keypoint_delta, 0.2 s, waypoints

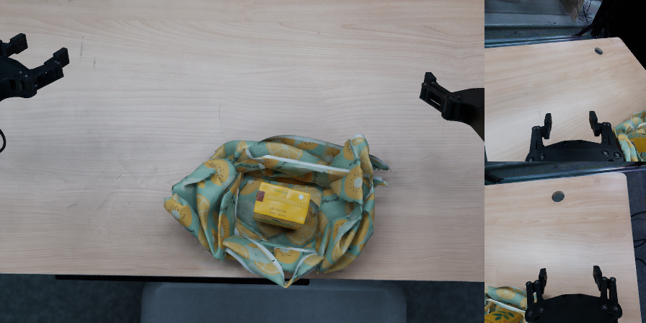R 253 872 231, -17 74 65, 99 15 9, 70. L -235 863 264, 52 58 63, 86 -35 -38, 57. Camera 1071, 0 99 16, 100 0 0

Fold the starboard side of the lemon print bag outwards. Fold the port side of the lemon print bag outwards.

R495501483494506487493514483 L502511491518482481538499481
